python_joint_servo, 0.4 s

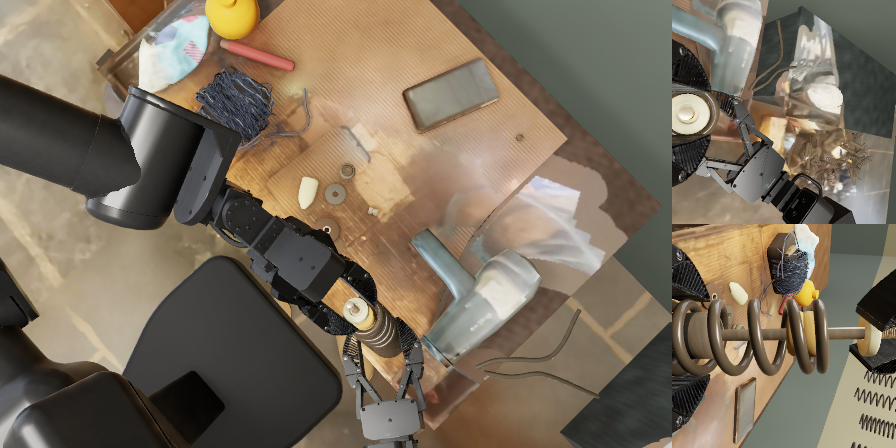R joints 40 -53 -19 -147 -34 15 25, 346 -119 137, 55 79 -28, 83 -51 20, 59. L joints 21 148 41 -129 121 11 -18, 341 -71 273, 9 -75 -66, -99 -16 5, 33. Camera 347 -32 1061, 6 7 -100, 73 -68 0
right.servo_j([0.704, -0.931, -0.340, -2.569, -0.590, 0.265, 0.437])
right.gripper.move(0.059)
left.servo_j([0.371, 2.585, 0.723, -2.250, 2.117, 0.190, -0.308])
left.gripper.move(0.033)

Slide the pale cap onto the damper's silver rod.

right.gripper.move(0.018)
left.servo_j([0.398, 2.597, 0.720, -2.255, 2.108, 0.170, -0.288])
left.gripper.move(0.019)
